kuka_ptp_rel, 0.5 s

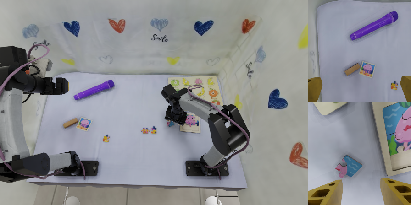R joints 32 95 59 -55 -1 54, 228 -164 46, -3 -1 -100, -38 -93 2, 43. L joints 12 76 97 -84 6 10, 268 352 308, 47 0 -89, 1 -100 1, 94. Camera -114 -46 907, 46 -1 -89, 0 -100 1

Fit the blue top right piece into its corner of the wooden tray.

R: PTP_REL {A1 1.69, A2 2.35, A3 0.93, A4 1.36, A5 0.02, A6 21.74}
